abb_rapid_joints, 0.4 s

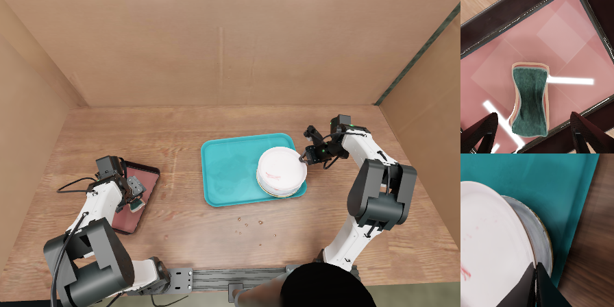R joints -13 115 83 -54 -29 -29, 399 -261 89, 17 45 -88, 33 -87 -38, 3. L joints 23 87 47 -32 -7 -19, 275 390 72, 24 23 -94, 69 -72 0, 70. Camera -1 37 847, 50 -2 -87, -3 -100 1
T_ROB_R: MoveAbsJ [-12.9,114.9,83.4,-54.5,-28.5,-28.6], vmax, fine, tool0;
T_ROB_R: g_MoveTo 2.7;
T_ROB_L: MoveAbsJ [23.1,86.7,47.0,-31.9,-6.8,-19.2], vmax, fine, tool0;
T_ROB_L: g_MoveTo 69.7;

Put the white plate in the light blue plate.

T_ROB_R: MoveAbsJ [-13.7,118.0,81.5,-51.3,-29.9,-29.3], vmax, fine, tool0;
T_ROB_R: g_MoveTo 0.0;
T_ROB_L: MoveAbsJ [25.1,91.2,46.8,-27.3,-6.4,-18.6], vmax, fine, tool0;
T_ROB_L: g_MoveTo 70.0;
